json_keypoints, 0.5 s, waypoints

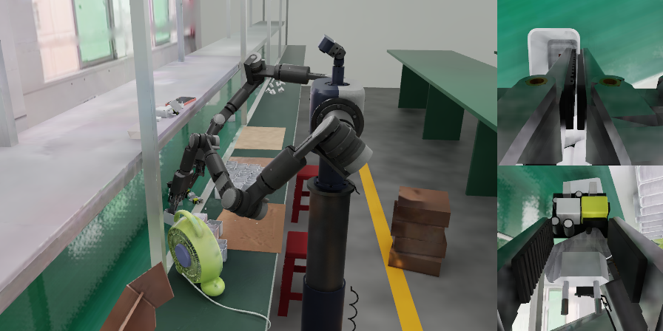R 587 2 151, 28 71 -64, -93 37 0, 41. L 620 94 69, 34 -13 -93, -36 -93 0, 2. Camera 84 1706 874, 13 -93 -34, -99 -14 0
{"right": {"points": [553.3, -83.7, 227.9, 615.7, -9.4, 150.9, 559.2, 13.1, 150.9]}, "left": {"points": [579.9, 109.5, 181.2, 616.2, 84.1, 69.2, 624.0, 104.1, 69.2]}}

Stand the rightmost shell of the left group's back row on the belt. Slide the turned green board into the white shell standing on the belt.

{"right": {"points": [553.5, -83.7, 228.3, 609.8, -7.1, 151.3, 565.3, 10.8, 151.4]}, "left": {"points": [583.3, 109.0, 163.5, 617.1, 76.4, 51.6, 630.4, 110.7, 51.7]}}
